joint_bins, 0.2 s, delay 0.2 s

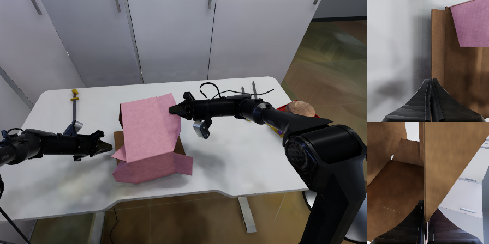R joints 11 113 -76 -89 -59 -37, 424 -7 157, 26 92 -29, -8 31 95, 3. L joints 14 101 -53 -63 50 37, 369 229 50, 38 -56 -73, 19 -73 66, 0. Camera -15 -10 607, 65 -5 -76, -7 -100 0

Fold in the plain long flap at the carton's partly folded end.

128 128 128 128 128 128 0 126 129 128 128 127 126 0
